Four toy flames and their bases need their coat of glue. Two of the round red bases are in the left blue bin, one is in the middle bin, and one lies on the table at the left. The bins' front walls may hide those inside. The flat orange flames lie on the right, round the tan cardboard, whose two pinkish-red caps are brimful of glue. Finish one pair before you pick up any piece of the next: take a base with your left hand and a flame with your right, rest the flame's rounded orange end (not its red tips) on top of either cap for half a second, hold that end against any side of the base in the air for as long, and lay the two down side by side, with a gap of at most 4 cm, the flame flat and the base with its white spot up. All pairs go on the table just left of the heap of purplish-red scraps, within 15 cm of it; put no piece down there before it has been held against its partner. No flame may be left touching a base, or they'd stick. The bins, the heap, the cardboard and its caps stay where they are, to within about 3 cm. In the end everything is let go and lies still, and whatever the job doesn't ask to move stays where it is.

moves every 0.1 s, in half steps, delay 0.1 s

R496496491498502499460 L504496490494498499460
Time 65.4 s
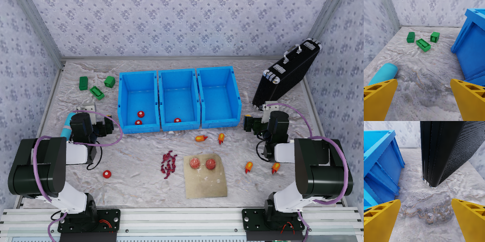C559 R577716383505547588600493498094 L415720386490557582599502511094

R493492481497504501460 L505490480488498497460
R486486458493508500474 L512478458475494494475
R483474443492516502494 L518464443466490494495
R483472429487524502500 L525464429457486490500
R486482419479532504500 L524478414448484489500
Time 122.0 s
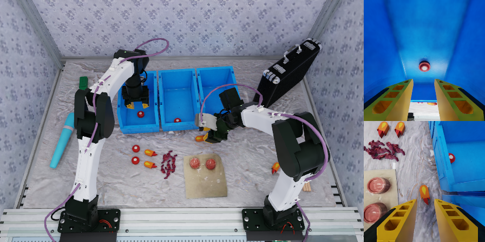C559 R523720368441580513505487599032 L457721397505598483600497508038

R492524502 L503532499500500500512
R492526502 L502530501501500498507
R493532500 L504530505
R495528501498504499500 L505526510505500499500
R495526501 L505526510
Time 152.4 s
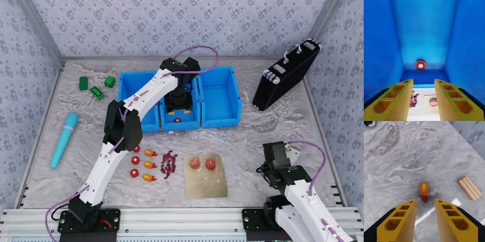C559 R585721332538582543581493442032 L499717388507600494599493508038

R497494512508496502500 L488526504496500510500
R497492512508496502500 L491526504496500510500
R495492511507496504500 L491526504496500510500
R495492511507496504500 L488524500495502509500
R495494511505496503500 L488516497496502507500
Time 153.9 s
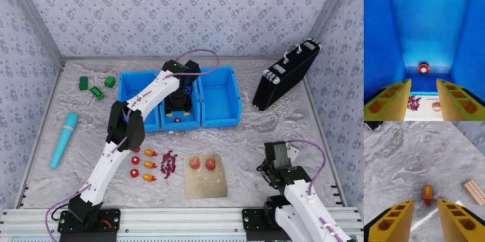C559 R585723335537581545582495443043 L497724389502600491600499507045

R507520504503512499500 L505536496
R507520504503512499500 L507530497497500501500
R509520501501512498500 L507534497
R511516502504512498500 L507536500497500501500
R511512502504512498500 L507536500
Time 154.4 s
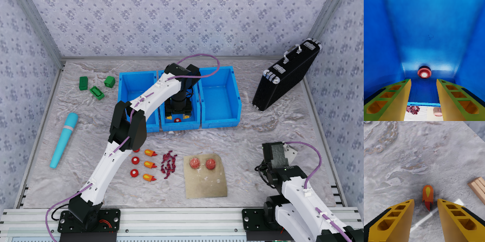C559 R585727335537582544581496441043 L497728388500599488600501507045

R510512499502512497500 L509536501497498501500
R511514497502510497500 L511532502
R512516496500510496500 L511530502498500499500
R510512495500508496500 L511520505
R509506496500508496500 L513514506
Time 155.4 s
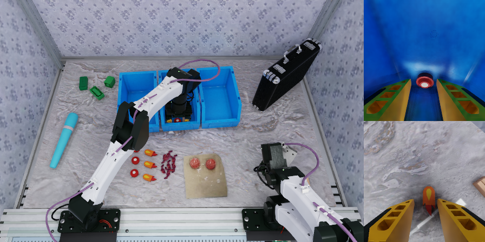C559 R585729336538581545579497438043 L496733387498599485600503507045

R506504494 L510504504
R504500498 L508504502
L504502500
hold
hold
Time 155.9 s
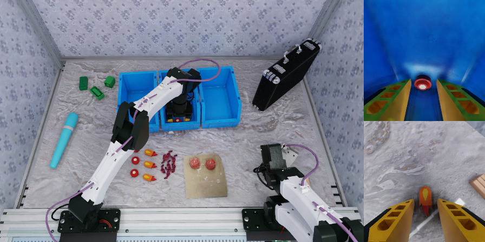C559 R586729335540580544578495437043 L497733389499599487600502507045

hold
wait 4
R500500500498500499460 L499502497499498502460
R500500500498500499460 L499502497499498502460
R499500502500500500478 L498502499499498502472
R499498502500500500479 L498500499499498502472
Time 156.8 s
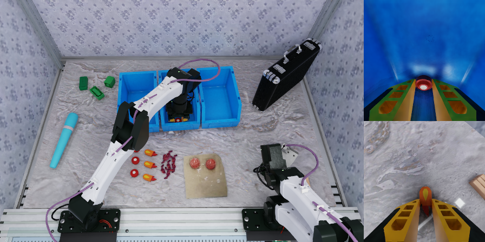C559 R586729335540580543577495437021 L497733389499599487600502507029

R499498502500500500479 L498500499499498502472
R499498502500500500479
L498500496
L498500496
R499482502 L500482500504500498490
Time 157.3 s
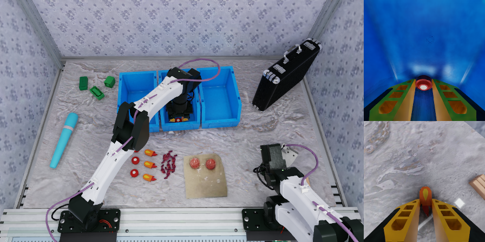C559 R586729335541580543578495437021 L497733389499599487600502508029

R499464502 L505462503509500494490
R493434500499498502490 L511422509517502487490
R485414498496496502490 L518382516526502481490
R464418490492488505490 L526358511528500477490
R448436478485482505490 L530342504529500476490
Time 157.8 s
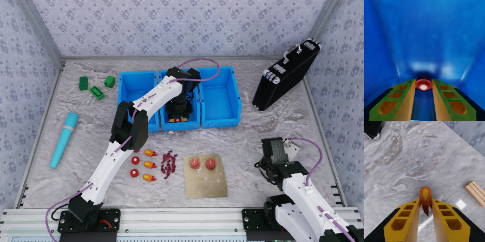C559 R583717339538579548580498440021 L497728389501599490600500509029

R433470468478478505490 L525368471519496481490
R427486467476476504490 L519400442509494489490
R440498472479482504490 L514428431501494494490
R442502476478482501490 L508446425499490495490
R440498482481482505490 L500454420497484493490
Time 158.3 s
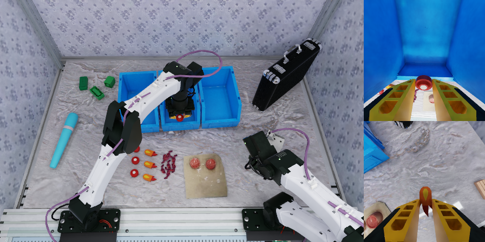C559 R568712337526585546590496457021 L499717380503600492599498512029

R432496484482478506490 L493454419498480492490
R427496486481474507490 L491450427503476488490
R423498484479472508490 L485452432506472487490
R423498484477472507490 L477458434506470487490
R423498484477472507490 L468466441505468489490
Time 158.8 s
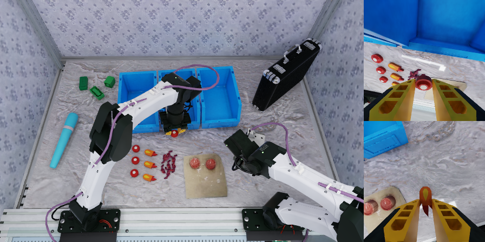C559 R553712337517589543597494475021 L492716363500599483596505526029

R421498484478470505490 L462472444505468489490
R422500483478470505490 L459474449503468488490
R422500485479470504490 L453476450506468487490
R422500485479472504490 L452478452508468484490
R423500488482472503490 L447480453510466483490
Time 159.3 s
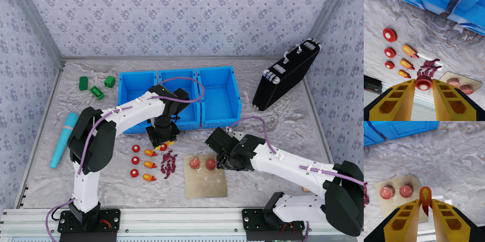C559 R538712337509593536599494491021 L481717349501598479590508543029

R433510487483476501490 L447482456510464483490
R445522487485478502490 L447486456512464484490
R453528488486482503490 L449490457510466483490
R464530490491486504490 L447492453510468483490
R469528493492488505490 L447494453510470483490
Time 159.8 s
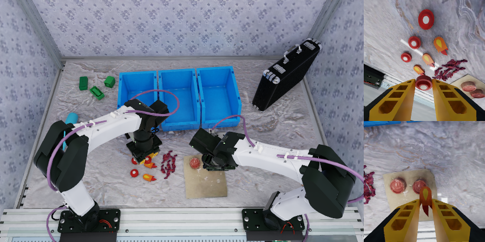C559 R529716336507595530600492502021 L467718338508598480579506561029

R475530494494490506490 L447496453511472486490
R485530493493492503490 L453496457511476486490
R493528489493492503490 L460498466510480487490
R499526486493492500490 L468498471509484489490
R503524483491492499490 L474498477509488489490
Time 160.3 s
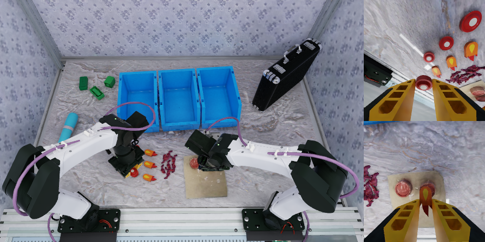C559 R526719338504595532600495503021 L456719328513598483569503572029

R503520483491492499490 L483496485509492489490
R507524481489492498490 L487496487509494489490
R511526478490492496490 L488496488508494491490
R513526475490492496490 L487498487507496493490
R513526475490492496490 L487498487507496493490
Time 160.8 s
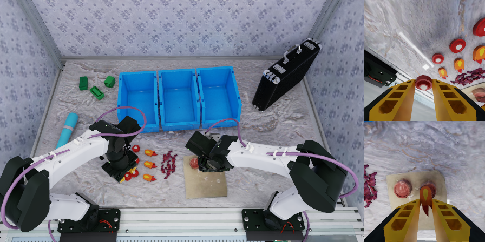C559 R526721337504595532600495503021 L453719325515598484566502575029

R511520478492494498490 L490498489507496493490
R512516477491494499490 L494498491507498493490
R515512476491494499490 L498496496507500493490
R516512474491494499490 L498496496506500494490
R515510476491494499490 L499496497506500494490
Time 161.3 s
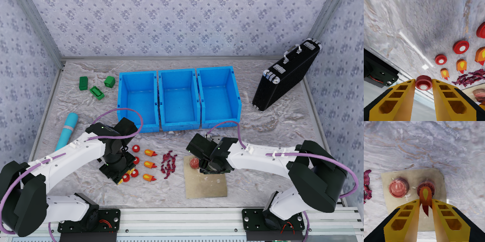C559 R527722336504595532600495503021 L452719324516598485565501576029

R515510476491494499490 L499496497506500494490
R512510477491494499490 L499496497506500494490
R515510476492494498490 L500498500503500495490
R515510476490494496490
R511510478490494496490
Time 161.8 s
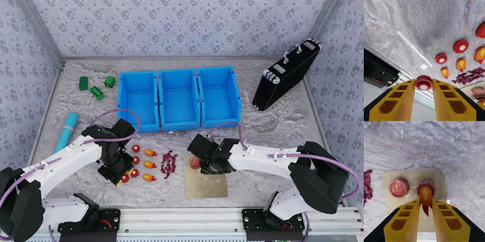C559 R527722336503595532600496504021 L451718324518597487564498577029

R510510480490496496490
R510508483492496498490
R510508483492498498490
R508508486493498496490
R507508488493500496490
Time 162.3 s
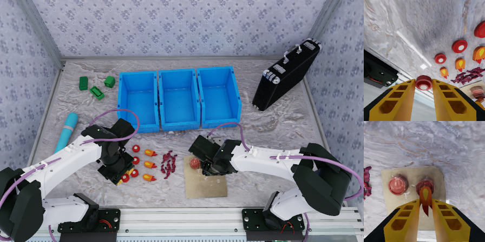C559 R527722335502595532600496506021 L452718324519597487565497576029

R506508490493500496490
R508508491493500496490
R508508491493500496490
R508508491493500496490
R506506490493500496490
R506506490493500496490
R508508491493500496490
R508506491495500497490
R508506491495500497490
R505494491495498497490 L503504499498494499490
R504478490496496495490 L504506498498488496490
R496450491500486496490 L509508496494474491490
R487424494508476498490 L513508498491460488490
R463408503520464505490 L514508499490452482490
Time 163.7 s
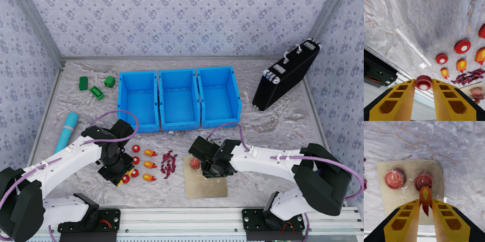C559 R529722330505597524599492513021 L452720323522597486559498581029

R436398517531458514490 L516506500491448480490
R411414516538454519490 L516502500493456481490
R399432511540456520490 L520496503498466485490
R415444521537470520490 L516494505500478488490
R403446528539472524490 L511494505501486491490
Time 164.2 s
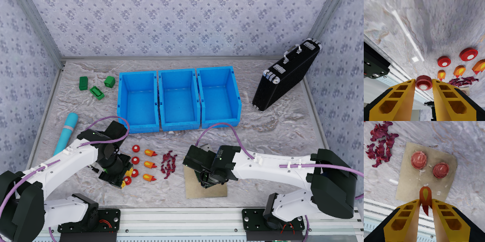C559 R521715322496596527590492543021 L453722323533594488539499592029

R388448530541472530490 L510494504501490494490
R386448533541476530490 L507494504502492497490
R375448529540474534490 L505494503502494497490
R367446529540472538490 L504494500
R375446529538476537490 L503496499
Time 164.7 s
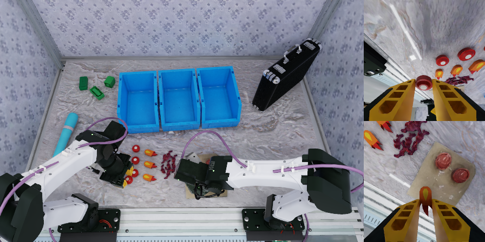C559 R511716317486594531579492561021 L454721324535593490535498594029

R368444525536474541490
R360440522537472544490
R368438525535478542490
R358438521533476546490
R352436520532472548490
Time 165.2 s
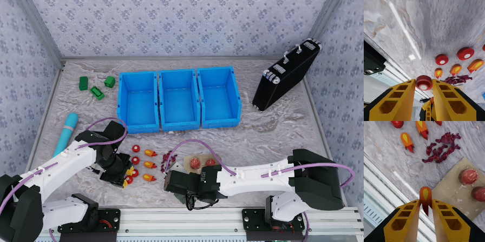C559 R500718312473591531564493576021 L454721324536593490534497594029

R370436524529480544490
R384432525525486543490
R377438528524484545490
R367444526521478546490
R361450525520476548490
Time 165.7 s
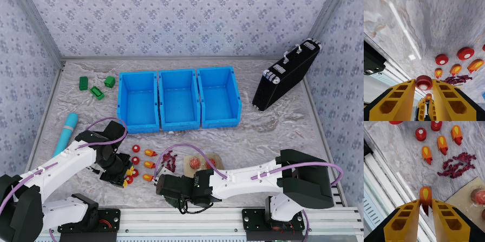C559 R490720311462588530551492586021 L454721324536593490534497594029

R377440525518484546490
R383434534517486548490
R388434537517488548490
R392438539517490545490
R398440543516492543490
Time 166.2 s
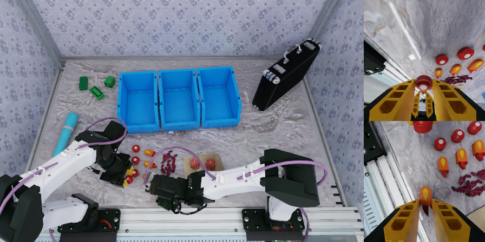C559 R482723310453585524538495592021 L454721324536593490534497594029

R403438544516496543490
R408434542515498540490
R408432542515502540490
R410432543515504540490
R409434545516506538490
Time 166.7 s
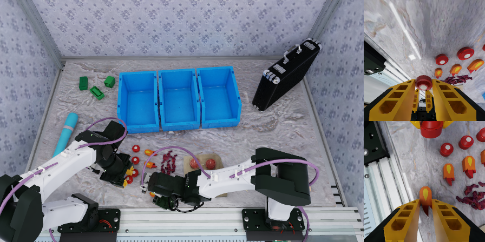C559 R478725311449584521533496594021 L454721324536593490534497594029

R414434546515506537490
R419432544515508537490
R423428545515508537490
R426428544515508537490
R427430542516508535490
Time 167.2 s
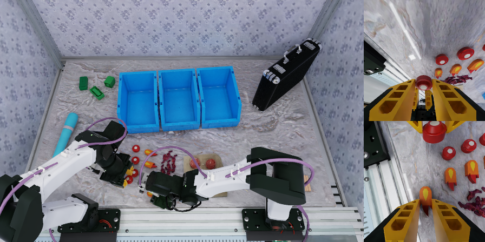C559 R477726311448583520532496595021 L454721324536593490534497594029

R427430542516510535490
R433436536512508533490
R451450531512508526490
R468468522510506518490
R479480515506504513490
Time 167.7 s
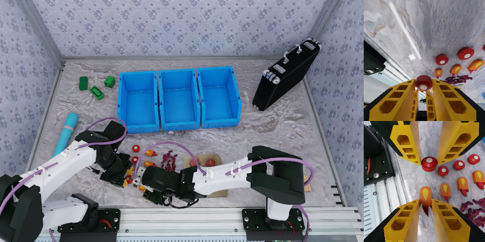C559 R470719315440576525534496594021 L454721324536593490534497594029

R484486507504502509490
R491490504503502507490
R495494501
hold
hold
